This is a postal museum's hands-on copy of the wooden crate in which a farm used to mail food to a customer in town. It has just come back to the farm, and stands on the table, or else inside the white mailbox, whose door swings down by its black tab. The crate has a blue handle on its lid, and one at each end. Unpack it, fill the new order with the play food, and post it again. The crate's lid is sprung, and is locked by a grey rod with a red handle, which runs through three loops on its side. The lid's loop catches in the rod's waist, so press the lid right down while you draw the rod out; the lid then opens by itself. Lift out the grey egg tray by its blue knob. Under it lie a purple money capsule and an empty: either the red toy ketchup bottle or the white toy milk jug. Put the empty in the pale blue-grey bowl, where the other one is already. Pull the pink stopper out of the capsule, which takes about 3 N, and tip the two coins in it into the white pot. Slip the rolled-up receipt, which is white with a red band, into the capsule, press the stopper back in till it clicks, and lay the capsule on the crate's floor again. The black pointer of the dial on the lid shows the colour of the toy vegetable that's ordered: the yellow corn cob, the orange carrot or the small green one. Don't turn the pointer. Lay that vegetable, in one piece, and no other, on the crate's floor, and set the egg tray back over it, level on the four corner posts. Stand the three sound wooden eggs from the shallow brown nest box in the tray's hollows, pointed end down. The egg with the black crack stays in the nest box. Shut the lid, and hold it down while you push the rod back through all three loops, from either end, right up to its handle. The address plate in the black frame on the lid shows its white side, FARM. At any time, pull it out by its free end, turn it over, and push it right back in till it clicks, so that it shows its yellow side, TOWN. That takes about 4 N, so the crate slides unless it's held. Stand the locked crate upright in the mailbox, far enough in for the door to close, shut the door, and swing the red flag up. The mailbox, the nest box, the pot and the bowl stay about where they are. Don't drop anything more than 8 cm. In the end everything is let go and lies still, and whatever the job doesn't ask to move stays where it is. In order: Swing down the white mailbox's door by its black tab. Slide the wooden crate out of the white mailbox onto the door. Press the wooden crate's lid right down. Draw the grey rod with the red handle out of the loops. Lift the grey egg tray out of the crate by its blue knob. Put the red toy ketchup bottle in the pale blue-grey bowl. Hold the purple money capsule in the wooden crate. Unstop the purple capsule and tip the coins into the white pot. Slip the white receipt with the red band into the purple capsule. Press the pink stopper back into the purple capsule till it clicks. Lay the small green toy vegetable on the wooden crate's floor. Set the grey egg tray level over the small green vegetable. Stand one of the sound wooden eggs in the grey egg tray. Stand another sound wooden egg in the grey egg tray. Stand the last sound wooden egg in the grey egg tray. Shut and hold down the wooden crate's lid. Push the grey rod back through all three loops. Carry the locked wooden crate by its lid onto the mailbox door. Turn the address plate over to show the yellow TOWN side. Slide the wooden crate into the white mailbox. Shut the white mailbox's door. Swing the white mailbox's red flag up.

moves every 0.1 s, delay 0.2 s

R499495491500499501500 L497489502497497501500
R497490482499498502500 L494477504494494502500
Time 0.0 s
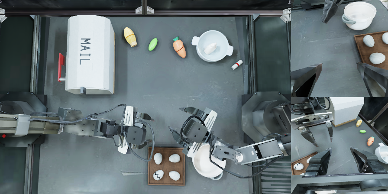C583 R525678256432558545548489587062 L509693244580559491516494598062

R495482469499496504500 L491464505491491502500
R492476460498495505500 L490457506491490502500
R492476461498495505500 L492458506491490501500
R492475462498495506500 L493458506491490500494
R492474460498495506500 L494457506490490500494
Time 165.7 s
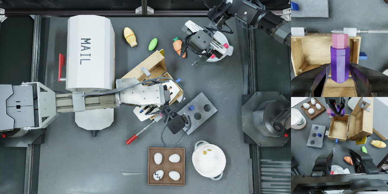C583 R537683303457573447424502565042 L510690270501600498578500563031

R500497501 L494508508
R500498501 L496505507
R500498501 L496503507
R499498500 L496504507
L496504507
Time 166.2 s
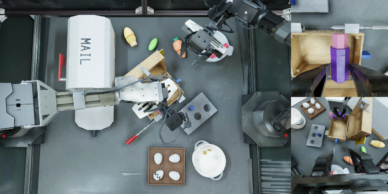C583 R537682303457574448424501565042 L508693272501600498578501563031

L497500505
L498499504
L498498503
L498498503
L498497503
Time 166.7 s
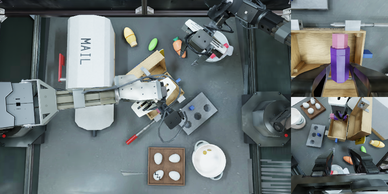C583 R537682303457574448424501565042 L508695273500600498577501563031

L499497503
L499497503
L499497503
L499497503
L499497503
L499497503
L499498502
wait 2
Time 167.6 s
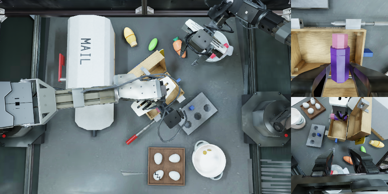C583 R537682303457574448424501565042 L507695274501600498578501563031

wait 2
L499502500
L499505502
L499506502
L500506502
L500508502
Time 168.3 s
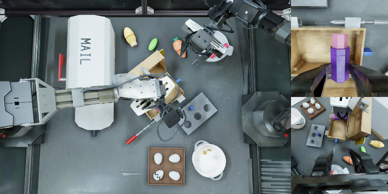C583 R537682303457574448424501565042 L507695274500600498578501563031

L501507501
L500510501
L500511501
L500512501
L500513501
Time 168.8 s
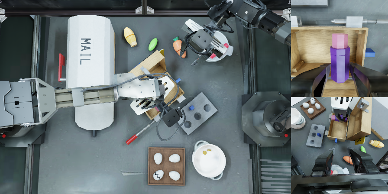C583 R537682303457574448424501565042 L507697274502600498578500563031

L499515501
L499515501
L499516501
L499516500
L499516500
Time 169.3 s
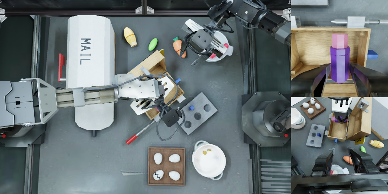C583 R537682303457574448424501565042 L507699274502600498578499563031

L499516500
L499517500
L499516500
L499515500
L499516500
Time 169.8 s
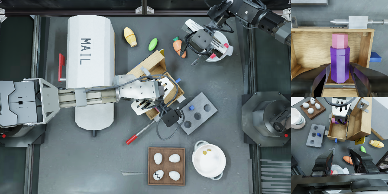C583 R537682303457574448424501565042 L507702274502600498578500563031

L498515500
L498516500
L498516500
L499514500
L499511500
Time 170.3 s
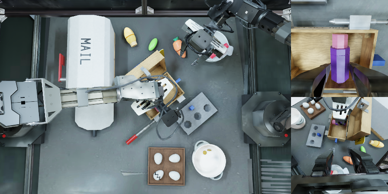C583 R537682303457574448424501565042 L507705274502600498578500563031

L498509500
L499509500
L499509500
L499509500
L499508500
L499508500
L499506500
L499503500
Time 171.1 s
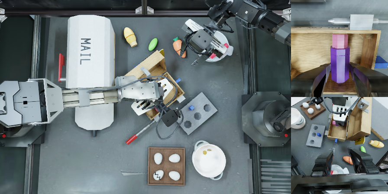C583 R537682303457574448424501565042 L507707274501600498578500563031

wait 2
L499503500
L499504500
L500504500500500501514
L500503500500500501512
L500502500500500500510
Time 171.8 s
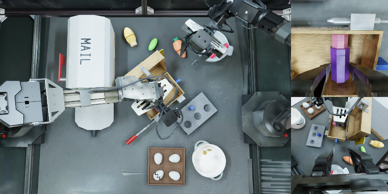C583 R537682303457574448424501565042 L507708274501600498578501563031

hold
hold
hold
R496494510502499497500 L500488499
R491488520504498495500 L500476499
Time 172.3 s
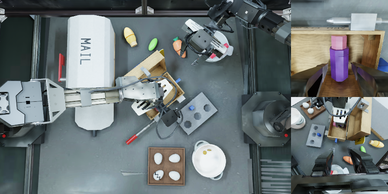C583 R537682303457574448424501565042 L507709274501600498578501563041

R487486525505497492500 L502462500
R485487526505496491500 L506451500
R484487526506496491500 L507448500
R480492524506496490500 L505448499
R475497522506496490500 L504447499500498497500
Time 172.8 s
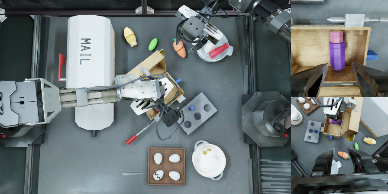C583 R531675315466581453422503562042 L506698274498600498578503563041

R472500521506495490500 L503447499500497497500
R482501512504497493500 L503462499500497497500
R483503509504497494500 L499463500500494496500
R480505509505498494500 L496458500500491495500
R476507510505497493500 L493450501499489495500
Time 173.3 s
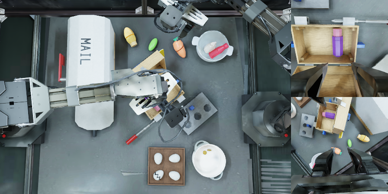C583 R522675323478588459420507559042 L506682274499600497576503565041

R482505505503498495500 L496462502499492495500
R485507504503498495500 L495463502499491495500
R485508506504498495500 L493460503500489495500
R483511507504498495500 L491453502499487495500
R484517504504498496500 L486452503499485494500
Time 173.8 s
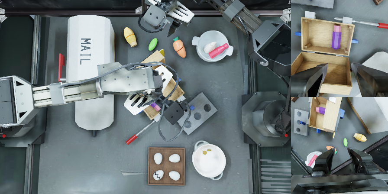C583 R515678327485592462419510557042 L503669274503600497568501574041

R487522503503499496500 L482454505499483493500
R491519502503499497500 L485464504499487494500
R493524501503499497500 L478473504499485495500
R493530500503499498500 L471478505498482495500
R494532499502499498500 L465482507498479494500
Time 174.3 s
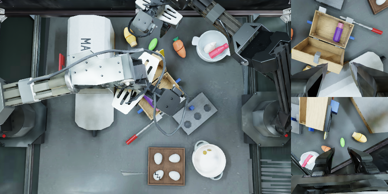C583 R510687329492594466418513556042 L495652276511599497549497587041

R497531498501499498500 L462487508498479493500
R499523497 L461494508498479493500
R500516497501499498500 L460499507498479494500
R500509497 L475501505498486496500
R500505496 L475504505498486496500
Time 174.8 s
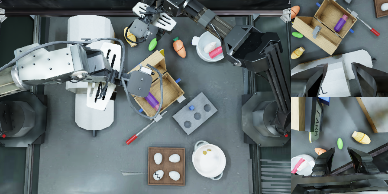C583 R508698330494595468418513556042 L480647278520598499521497598041

R500503496 L470507506498484496500
R500501497 L476506506499486497500
R500501496 L479510506499488497500
R500501496 L481514504499490498500
R500501496 L481515505499490498500
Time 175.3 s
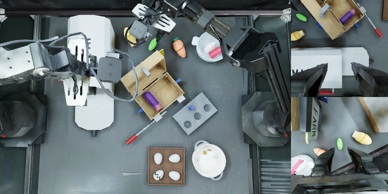C583 R508699330494595469418514556042 L468648281526596502500498600041

R500501496 L486512505499492499500
R500501496 L490511504499494499500
R500500497 L493511502499495500500
R500500498 L494511502499495500500
L495510502499496500500
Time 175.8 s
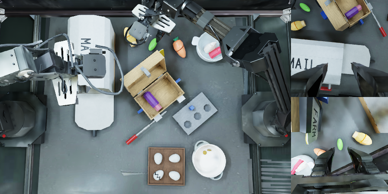C583 R508700330495595469418514556042 L461652282529596504489499599041

L495510502499497500500
L497508502
L497508502499497500500
L497508502499496500500
L498507502499497501500
